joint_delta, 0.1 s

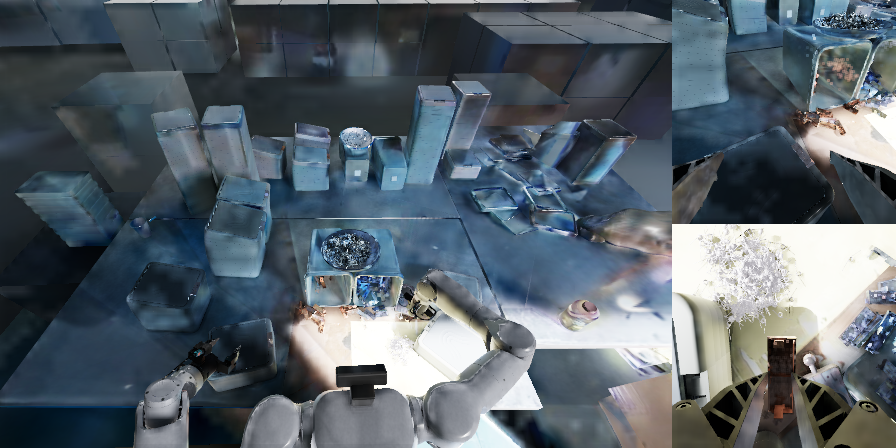R joints -6 -29 -13 -88 -1 -17 68, 415 -288 125, -1 13 -99, 74 67 8, 17. L joints -3 56 4 -128 -63 25 -44, 254 405 325, 77 -30 -56, -36 -93 0, 83. Camera -112 60 1269, 69 -3 -72, -5 -100 -1

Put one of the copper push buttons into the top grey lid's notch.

R495531516494454479526494
